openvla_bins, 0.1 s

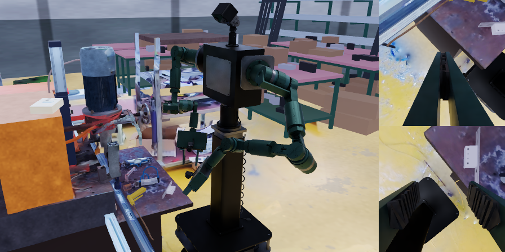R 3 192 1735, -9 100 -2, -97 -8 22, 59. L -12 283 1436, -54 71 44, 28 -34 90, 0. Base. Camera 904, 0 -94 -34

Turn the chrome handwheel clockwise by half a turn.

128 128 128 128 128 128 183 128 128 128 128 128 128 0 124 128 128
